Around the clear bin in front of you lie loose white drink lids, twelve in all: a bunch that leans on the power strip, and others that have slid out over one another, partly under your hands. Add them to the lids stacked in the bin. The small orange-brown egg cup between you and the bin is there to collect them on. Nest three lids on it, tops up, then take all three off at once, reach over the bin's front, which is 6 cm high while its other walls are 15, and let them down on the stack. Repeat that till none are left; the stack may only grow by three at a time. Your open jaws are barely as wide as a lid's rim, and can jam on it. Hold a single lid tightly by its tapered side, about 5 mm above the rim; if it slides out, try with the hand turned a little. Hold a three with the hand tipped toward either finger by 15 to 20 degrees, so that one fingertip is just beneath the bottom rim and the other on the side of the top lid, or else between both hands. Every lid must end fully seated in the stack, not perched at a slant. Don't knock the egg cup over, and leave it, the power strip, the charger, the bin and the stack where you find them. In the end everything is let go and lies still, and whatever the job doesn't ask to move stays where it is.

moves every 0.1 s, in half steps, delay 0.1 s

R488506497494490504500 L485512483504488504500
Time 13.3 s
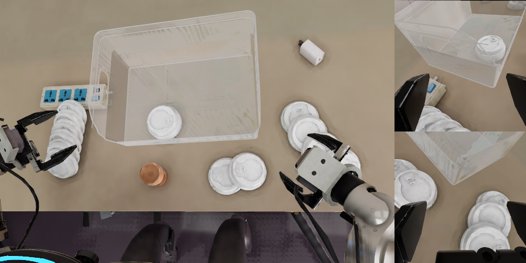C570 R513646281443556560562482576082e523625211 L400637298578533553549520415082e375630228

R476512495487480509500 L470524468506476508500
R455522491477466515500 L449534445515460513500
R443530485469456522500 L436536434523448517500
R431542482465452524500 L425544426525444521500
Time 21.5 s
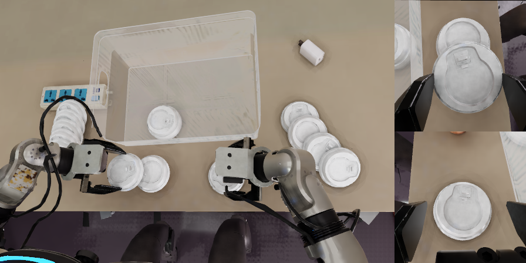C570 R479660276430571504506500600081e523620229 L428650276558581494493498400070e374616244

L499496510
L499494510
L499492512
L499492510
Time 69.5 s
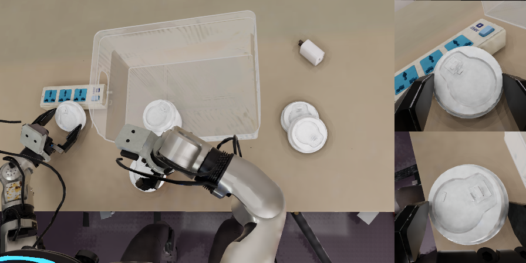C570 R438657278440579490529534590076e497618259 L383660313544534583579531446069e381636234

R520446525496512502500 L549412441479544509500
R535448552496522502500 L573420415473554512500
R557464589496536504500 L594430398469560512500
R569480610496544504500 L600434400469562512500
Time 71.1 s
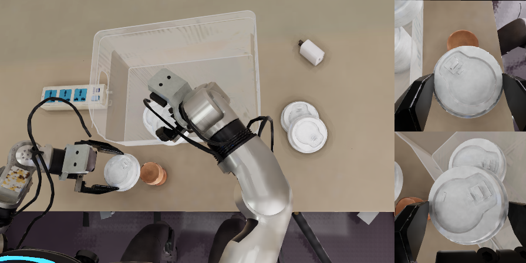C570 R453648300440579507555535576076e498607261 L426650276571570494493498400070e374621239

L498496506
L498496504
hold
hold
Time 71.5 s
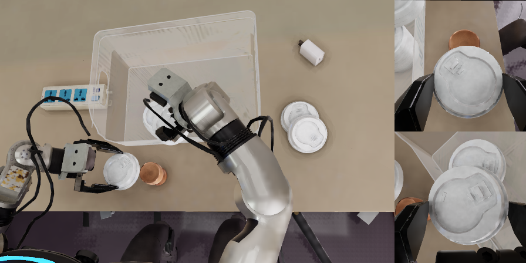C570 R453648301440579508555535576076e498607261 L426649277571570495493499400070e374621239

hold
hold
R483500517498506502500 L524502499
R464498534494514502500 L550502499
R453502545492518504500 L570508496
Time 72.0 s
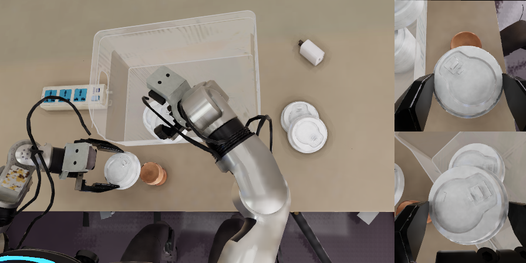C570 R451647302439579508556536575076e496607261 L428649277572570495494499400070e374621240

R457510547492522502500 L574518494
R480528531494516498500 L548530493
R501538516496510496500 L522540495
R512540505 L502538498
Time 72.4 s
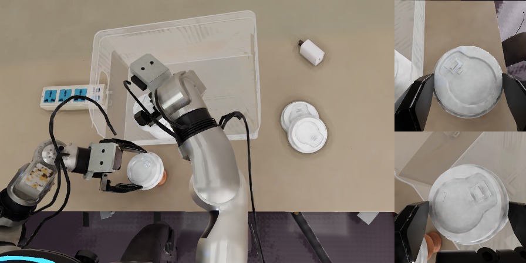C570 R442648309437577512561540568076e482605264 L439652276572570495494499400070e379625245

R504536500 L502532498
R502526498500498496514 L502518500502502500514
R504516496500498496507 L502508498500502500512
R504510496500498496505 L502502498500502500508
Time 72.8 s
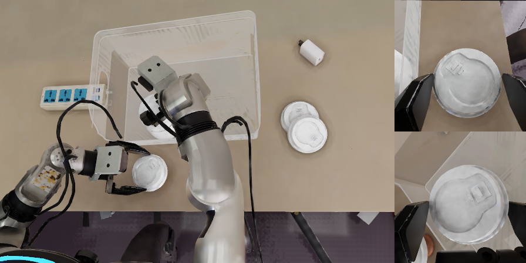C570 R443652310437577512563540567079e481606264 L439656276571570495494499400076e379627244

R504508496 L502502498
R509510489 L482486499
R515510487 L462468500
R519484477500500502500 L420460505502496500500
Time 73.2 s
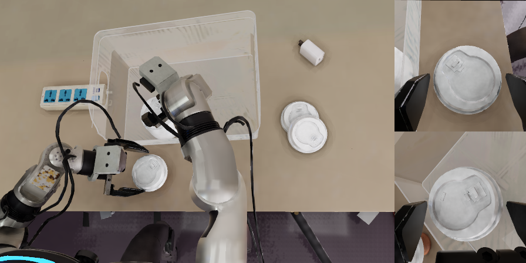C570 R445653310439578513563538567081e484607264 L437655277570571495494499400080e378626243

R512456469505498510500 L394460504502492496500
R519436455515498517500 L376470509502488496500
R517428445526496525500 L379472515506488494500
R548434431537498524500 L405480516506490496500
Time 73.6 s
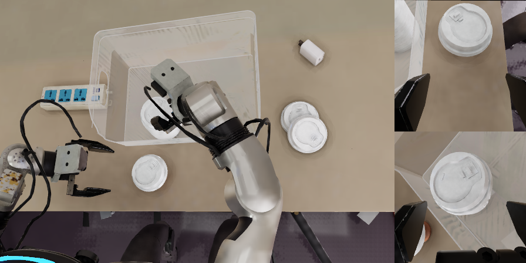C570 R452648305437575519564537567081e498610259 L417652277570572498500497400080e372619235

R574438425547500521500 L429484512506492498500
R598448424551504515500 L462488506e494476492
R596446430553502515500 L482492503e494476496
R603460448551502509500 L498494500
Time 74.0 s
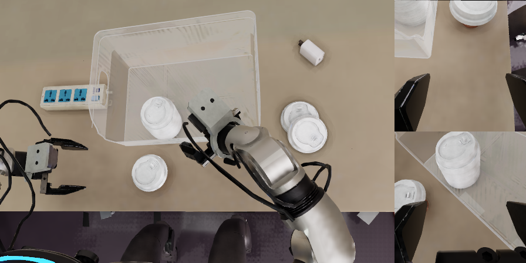C570 R469643292433564537565527571081e519617240 L406650278570572503505499400080e370617231

R614470467550502501500e540484365
R624488497545502489500e517492409
R633502516539502482500
R640524534528504472500
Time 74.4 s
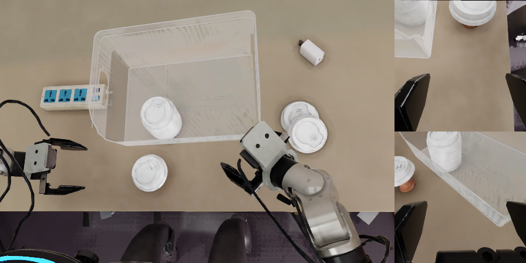C570 R489643286433553552566512574081e527615219 L406650278570571502505499400080e370615231

R642546536518504467500 Le498484502
R634566532510506467500 Le498482502
R632580522504506470500
R599576506499504480500
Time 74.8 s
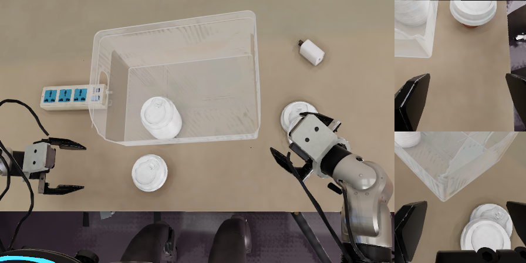C570 R512648293443556561568490573081e526618221 L406649278570571502505499400080e370613231

R570568492495502488500
R535546484494500496500
R517524489
R508510492
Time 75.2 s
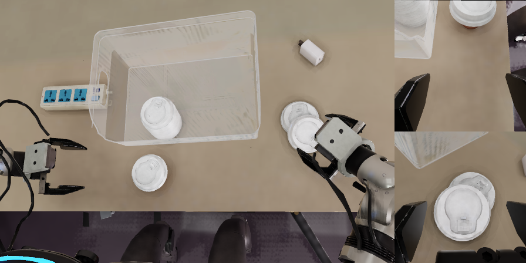C570 R523657294448559561568486572081e524622226 L406650278571571502505499400080e370613231

R502508494
R502508494
R500506494
R502506494
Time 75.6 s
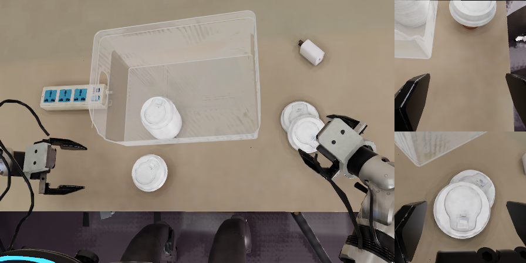C570 R523658293447559561568486572081e524622227 L406650278571571502505499400080e370613231

R500504496
hold
hold
hold
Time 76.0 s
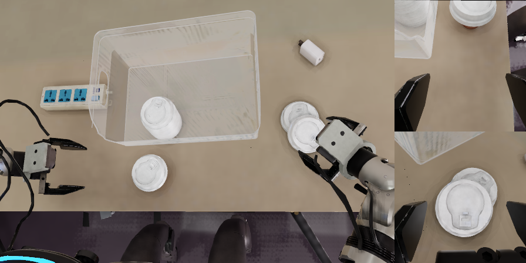C570 R523658293447560560568487572081e524622226 L406650278571571502505499400080e370613231

hold
R498508504500512504500
R497518510503524510500
R491522519505534516500
R488518527509538519500
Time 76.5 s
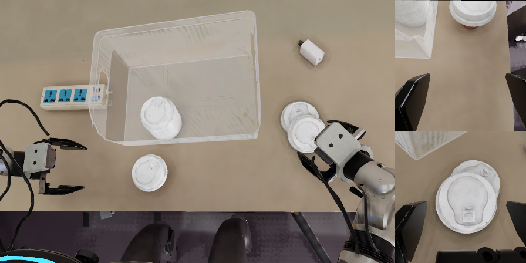C570 R523662293452560564574489567081e523623224 L406650278571571502505499400080e370613231

R491520523507526514500
R495522518504512508500
R499512510
R500508504
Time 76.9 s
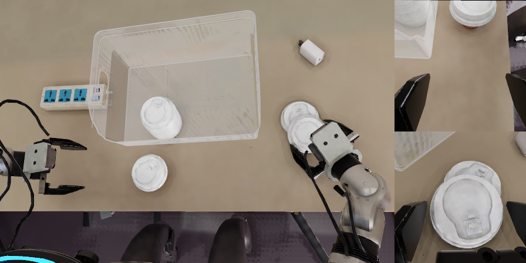C570 R522666296457555572583493555081e522627223 L406650278571571502505499400080e370613231

R498502500500500500495
R500500502500500500495
R498498502500500500492
R498500502500500502492
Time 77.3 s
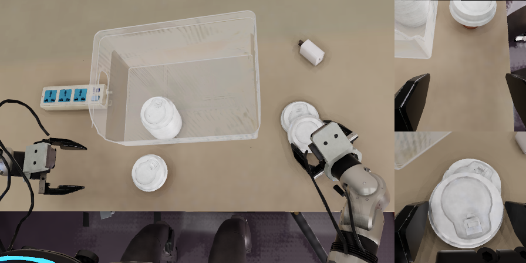C570 R522666296457555572583492555077e521628224 L406650278571571502505499400080e370613231

R498498500502500500492
R498498502502500500492
R500468496500494500495
R502440492498490500495
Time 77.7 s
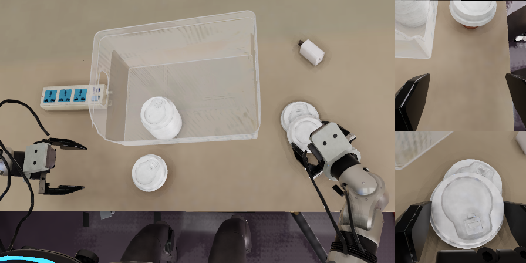C570 R522666296457555572583492556071e522627223 L406650278571571502505499400080e370613231

R477414477500476502506
R446404467504466508500
R407406449509456513500
R382406439513454519500
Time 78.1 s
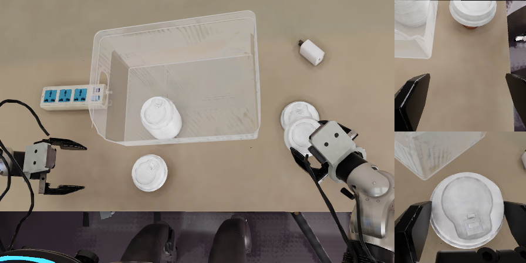C570 R517654291447556564574493567071e525621219 L406650278571571502505499400080e370613231

R360418436511450517500
R348424443511448513500
R341454455502448502500
R337482462495448490500
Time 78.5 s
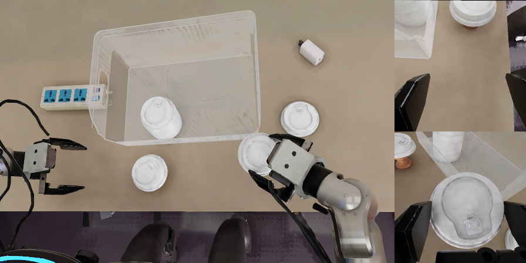C570 R494642281426548547551494586071e527616215 L406650278571571502505499400080e370613231

R338518472485450479500
R342548473476454469500
R366566478474462465500
R389572479474470464500
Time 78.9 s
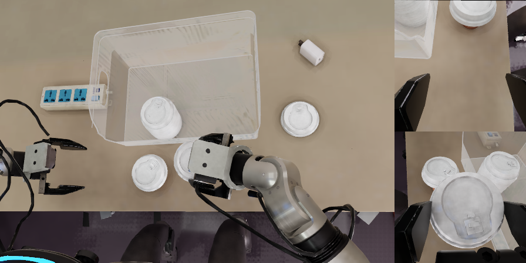C570 R464640278420557521520493598071e524617230 L406650278571571502505499400080e370613231

R427560486480480471500
R451544493485488479500
R482528499491496487500
R492512500498498494500
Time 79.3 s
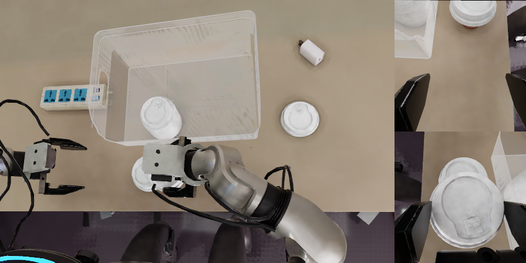C570 R450648275428569503506501600071e515619245 L406650278571571502505499400080e370613231

R502504504
R498500504
hold
hold
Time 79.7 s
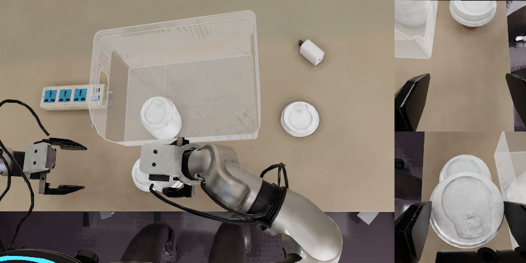C570 R450649275429571503506502600071e514619246 L406650278571571502505499400080e370613231

hold
hold
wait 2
R476500501
R452502503500500498500
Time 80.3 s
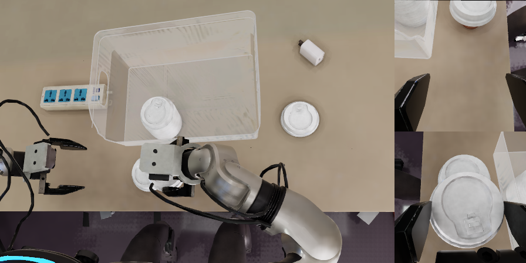C570 R449649276429571503506501600071e513620247 L406650278571571502505499400080e370613231

R434512504
R434520506498504494500
R460532504498504494500
R486540505500504494500
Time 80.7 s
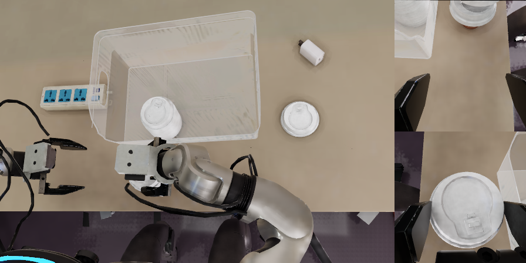C570 R437650276429570502505501600071e506623252 L406650278571571502505499400080e370613231

R504538506
R500530500
R498516500500498500514
R498508500500498500511
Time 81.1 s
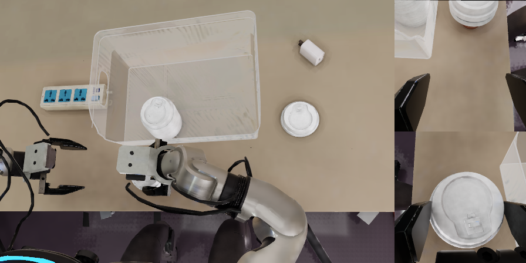C570 R437656277431572504507501600073e504625252 L406650278571571502505499400080e370613231

R498502498500498500508
hold
R516484497
R534470496
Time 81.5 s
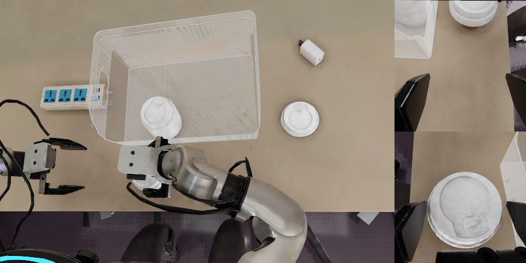C570 R437657277431572504506501600081e505624251 L406650278571571502505499400080e370613231

R570456498500512502500
R590452497500522504500
R618460497500538504500
R628466500500546504500
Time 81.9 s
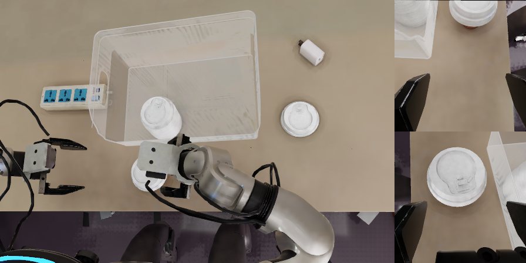C570 R451651278433573511516501599081e514621245 L406650278571571502505499400080e370613231

R637470506502552504500
R635466510504554504500
R636468522508552506500
R636470532508552506500e520476425
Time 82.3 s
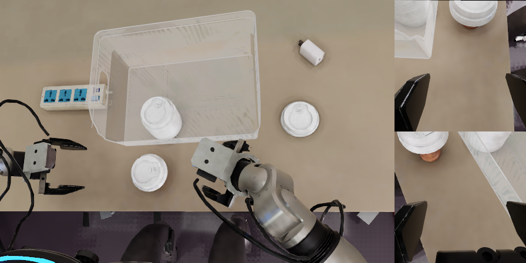C570 R477649277440574530547502588081e525616228 L406650278571571502505499400080e370613231

R636480556508550504500e508492459
R636490570508548502500
R626514589506540498500
R612536597502532498500
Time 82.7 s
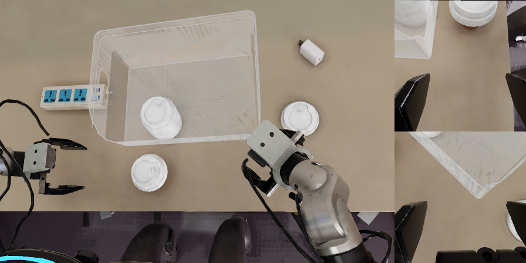C570 R499647287449571549570501571081e527614222 L406650278571571502505499400080e370613231

R598556592498524498500
R597574578492520496500
R579572545492512494500
R563564518494508494500
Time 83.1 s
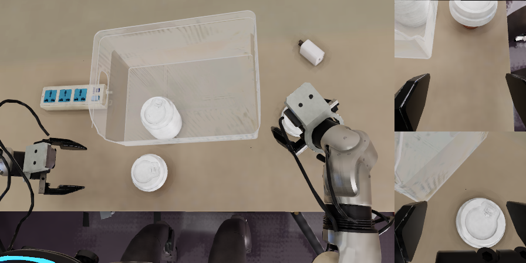C570 R513654304455569557579501561081e523618233 L406650278571571502505499400080e370613231

R540540498496504494500
R520516497
R508502498
hold
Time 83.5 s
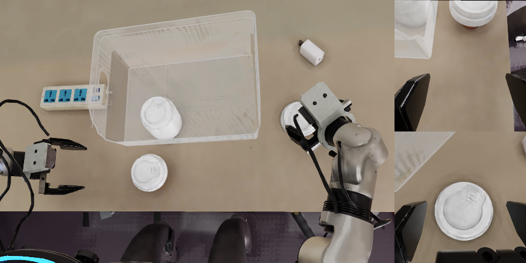C570 R520661305458571557581500559081e520620238 L406650278571571502505499400080e370613231

R504500498
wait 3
R498510504494492496500
R494522506490486493500
R494538506487484489500
